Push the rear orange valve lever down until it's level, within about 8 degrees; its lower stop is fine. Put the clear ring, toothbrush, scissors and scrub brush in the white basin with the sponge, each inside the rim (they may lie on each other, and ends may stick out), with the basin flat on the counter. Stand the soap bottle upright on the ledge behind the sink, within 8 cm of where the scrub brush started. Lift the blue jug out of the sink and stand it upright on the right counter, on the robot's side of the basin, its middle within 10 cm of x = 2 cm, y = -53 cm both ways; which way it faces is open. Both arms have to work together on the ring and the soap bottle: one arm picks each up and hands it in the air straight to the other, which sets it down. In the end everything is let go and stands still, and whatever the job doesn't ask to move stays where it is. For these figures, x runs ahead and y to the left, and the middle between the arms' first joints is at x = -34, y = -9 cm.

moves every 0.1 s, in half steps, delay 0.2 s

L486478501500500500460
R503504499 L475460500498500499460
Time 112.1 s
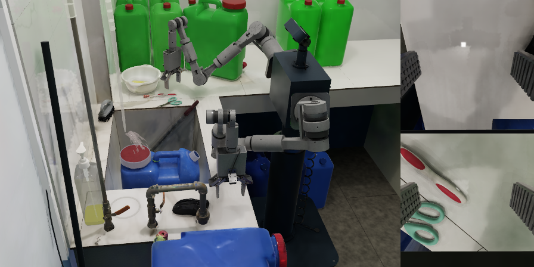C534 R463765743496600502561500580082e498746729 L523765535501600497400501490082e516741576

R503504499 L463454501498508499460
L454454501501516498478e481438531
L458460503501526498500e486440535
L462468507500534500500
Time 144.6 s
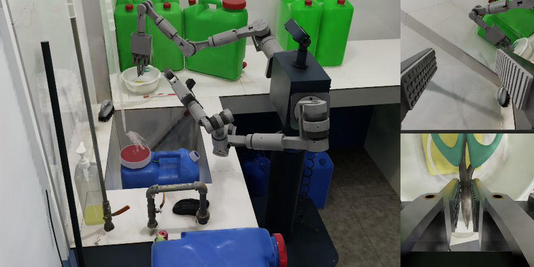C534 R422749750491600499596508474010e485713742 L470681611460491591548582530059e518743581

hold
R498532499e504524497
R498590499e514570496
R503602499e518580496
R506556501e510542498
R504514502
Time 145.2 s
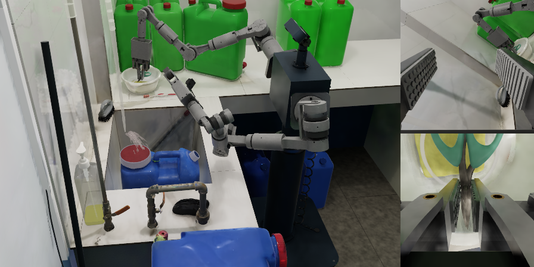C534 R423762750492600499596508474010e486720742 L470681611460491591548582530059e518743581

hold
hold
hold
R501510498
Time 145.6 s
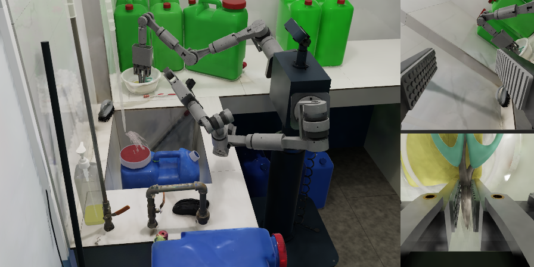C534 R423763749492600499596508474010e487724741 L470681611460491591548582530059e518743581

R499520497
R500514500500498500518
R503506499501498498518
R500500500500500500516
R500500500500500500506
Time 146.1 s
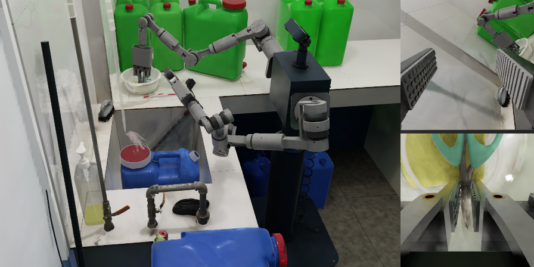C534 R422765749491600498597508475021e488725741 L470681611460491591548582530059e518743581

hold
hold
hold
R499472497
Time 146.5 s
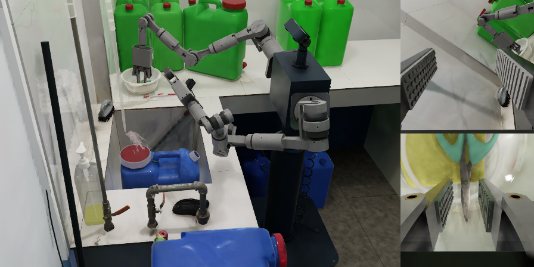C534 R422765749491600498597508475026e487725741 L470681611460491591548582530059e518743581

R497446496
R489422483501496507528
R484408471501492514528
R476406451502490517521
R471412439501492514505
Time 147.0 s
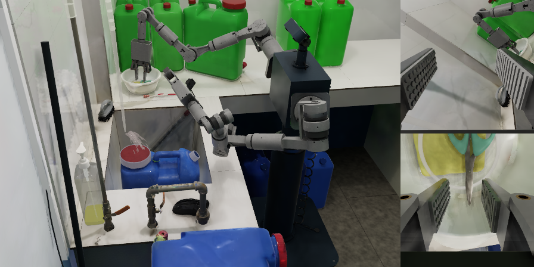C534 R421754747488599499597511477041e486718740 L470681611460491591548582530059e518743581

R467426433501492514500
R468438431502492513500
R485466460501494507500
R497488489
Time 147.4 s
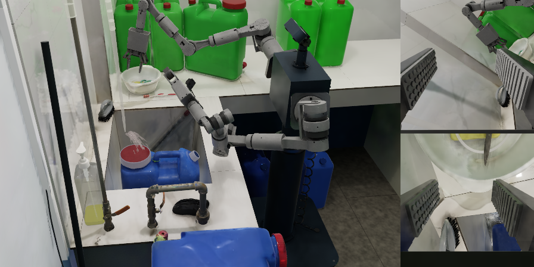C534 R415737735478598499596522483053e485708734 L470681611460491591548582530059e518743581

hold
hold
R487510486503498504500e503508490
R457530448508492515500e511532467
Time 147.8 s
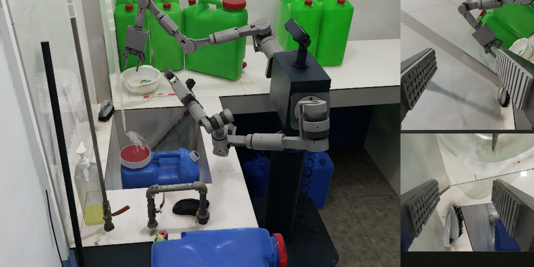C534 R414733731475597499596525485053e486705730 L470681611460491591548582530059e518743581

R430548397510484528500e522560441
R423556353508476536500e533576425
R435550330505474539500e543578423
R458538340501478532500e542566434
